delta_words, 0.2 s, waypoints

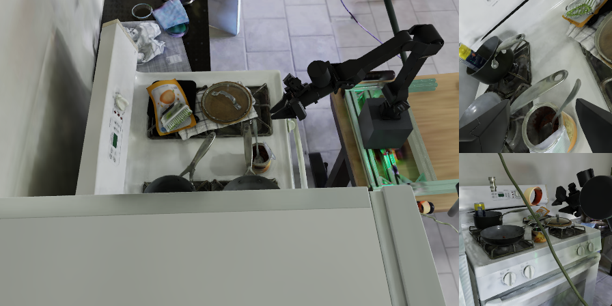R 136 1123 789, -87 40 -29, 1 61 80, 54. Camera 1301, 0 87 50, 100 0 0

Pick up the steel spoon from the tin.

R right 2 up 26 near 14 tipaway 7 ccw 5 tipright 1 open 23
